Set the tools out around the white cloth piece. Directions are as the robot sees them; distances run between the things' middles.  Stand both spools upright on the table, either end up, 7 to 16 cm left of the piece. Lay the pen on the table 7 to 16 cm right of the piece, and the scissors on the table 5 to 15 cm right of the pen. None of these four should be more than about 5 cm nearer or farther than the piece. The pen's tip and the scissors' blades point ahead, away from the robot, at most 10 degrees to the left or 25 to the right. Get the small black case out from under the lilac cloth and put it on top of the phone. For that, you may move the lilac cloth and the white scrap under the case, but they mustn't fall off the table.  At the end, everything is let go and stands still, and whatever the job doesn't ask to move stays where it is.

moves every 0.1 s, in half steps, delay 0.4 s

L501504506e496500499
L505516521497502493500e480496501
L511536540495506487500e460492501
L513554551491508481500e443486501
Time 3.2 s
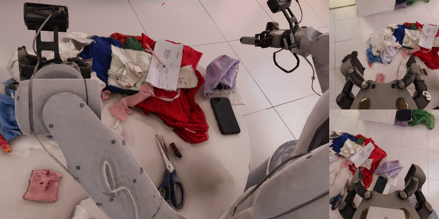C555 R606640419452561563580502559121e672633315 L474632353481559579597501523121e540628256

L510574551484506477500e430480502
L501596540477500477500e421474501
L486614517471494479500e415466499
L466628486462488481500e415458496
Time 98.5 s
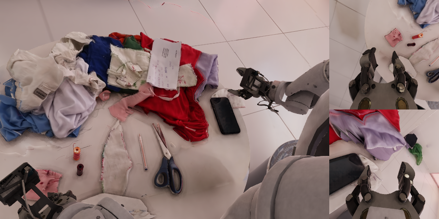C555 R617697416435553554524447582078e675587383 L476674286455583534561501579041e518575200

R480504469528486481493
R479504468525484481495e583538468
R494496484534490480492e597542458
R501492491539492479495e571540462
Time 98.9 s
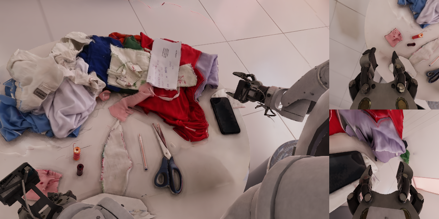C555 R615696413437549560510428569070e671589383 L476674286455583534561501579041e518575200

R501490496534494482500e548530470
R501492496528496485495e524522480
R500498490520496489495
R496502485515494489500
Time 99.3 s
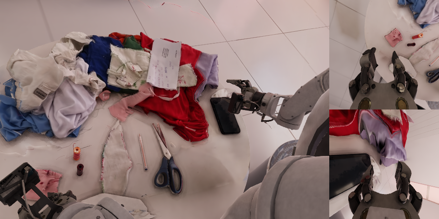C555 R610698407436548560495419559061e675594380 L476674286455583534561501579041e518575200

R493504485511494491500
R491502489512494494500e505514489
R491500489513492492500e512516486
R502504494507498493500
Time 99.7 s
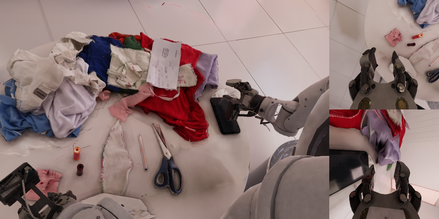C555 R610697406438543566486412545057e679597377 L476674286455583534561501579041e518575200

R506502499
hold
hold
hold
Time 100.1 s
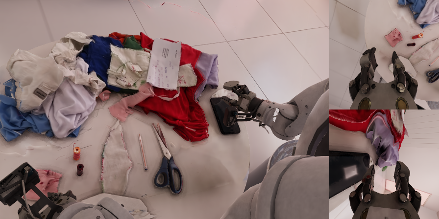C555 R608697404438541567479409536057e678599376 L476674286455583534561501579041e518575200

hold
R497500505499508502500
R491500509496516502500
R480500511495526504500
R474500513492534504500e497534476
R469502513491532506504e502538472
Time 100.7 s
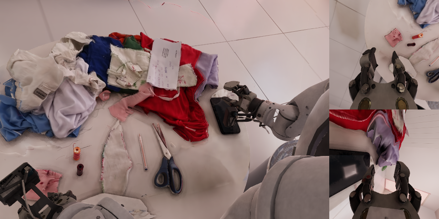C555 R609697404440541568479409537057e678600375 L476674286455583534561501579041e518575200

R480504518493530507500
R485510521496518502500
R480510518
R488508514e511518481
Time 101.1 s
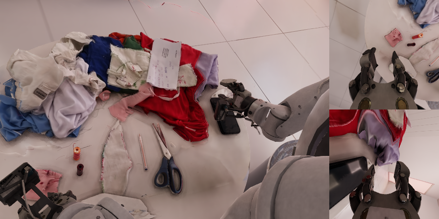C555 R604696408454543577490411544057e676604373 L476674286455583534561501579041e518575200

R493508510e518520478
R502510511
R501510513
R495506511
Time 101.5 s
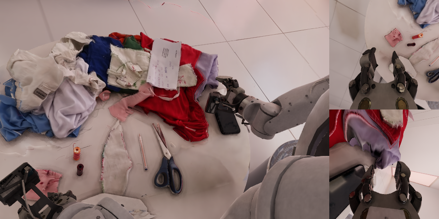C555 R601698411459544580494411546060e675607371 L476674286455583534561501579041e518575200

R490506510
R492508511e506514485
R495506507e509514484
R503504502
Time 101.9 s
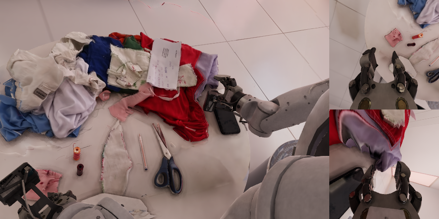C555 R601699414459544580494411546060e676610368 L476674286455583534561501579041e518575200

R504502501
hold
hold
hold
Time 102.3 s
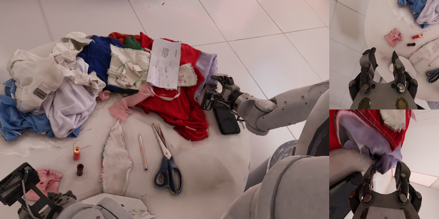C555 R599700415459544580494411546060e676612366 L476674286455583534561501579041e518575200

hold
R503502502
R507504505
R507504507
R506504509
R503502507500500500487e506506492
R500502503500500500487e506506492
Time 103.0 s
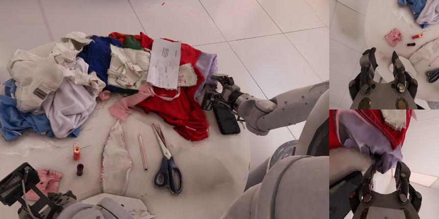C555 R600701415459544580494411546060e676612366 L476674286455583534561501579041e518575200

R502500501500502500491
hold
hold
hold
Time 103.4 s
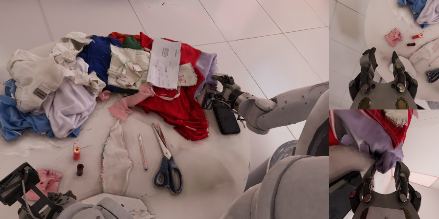C555 R601701416459544580494411546050e677612366 L476674286455583534561501579041e518575200

hold
hold
hold
hold
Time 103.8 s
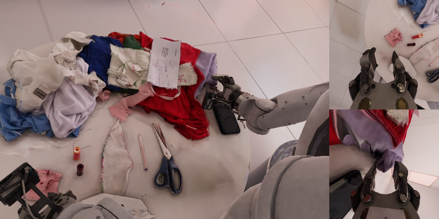C555 R601701416460544580494411546049e677612365 L476674286455583534561501579041e518575200

R498500499
R498502496
R501504496500500500492
R503504495500500500492
R503504495500500500493
R502506497498498499495e509506491
R502506497e509506491
R507506497
R508506496500502500507
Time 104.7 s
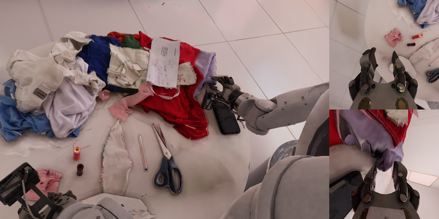C555 R601701416460544580495411546044e677613365 L476674286455583534561501579041e518575200

R507506497
R504506498
R503504500
R503504500
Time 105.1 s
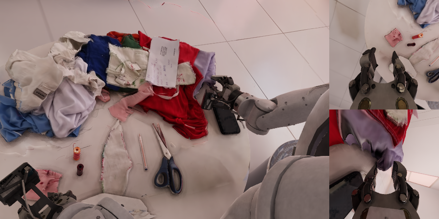C555 R600701416459544580495411546041e678613364 L476674286455583534561501579041e518575200

R504502498498500499514
R505498496500500500505
R510490490502500501507
R513484485
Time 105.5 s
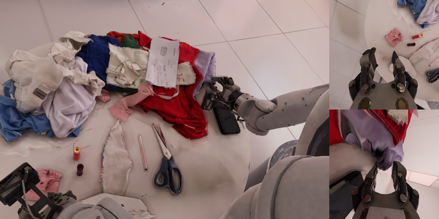C555 R600701416459543580495411546041e678613364 L476674286455583534561501579041e518575200

R516484494498486496516
R519482508495476489514e552466510
R521480529498470486522e551458514
R513480534496470488515
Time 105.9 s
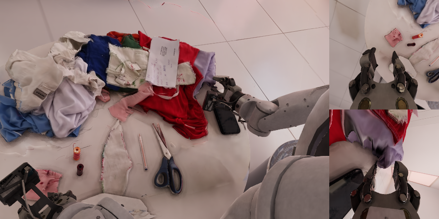C555 R602700414459544580495411546050e680612364 L476674286455583534561501579041e518575200

R508484527499482492509
R500486524501478491510
R490494515500470490509
R500490522501480491506
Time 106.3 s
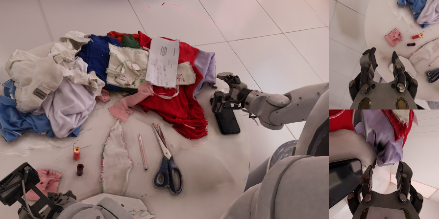C555 R604699415448551568477415547077e687606366 L476674286455583534561501579041e518575200

R498490520503482492510
R492494514501476491510
R493494520501478491507
R495492521500480493506
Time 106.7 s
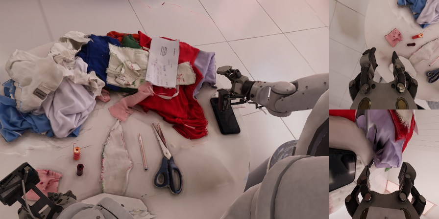C555 R604698418441555559465417543086e690601369 L476674286455583534561501579041e518575200

R494492515500482493505
R500492514502490497500
R500494510
R501498506
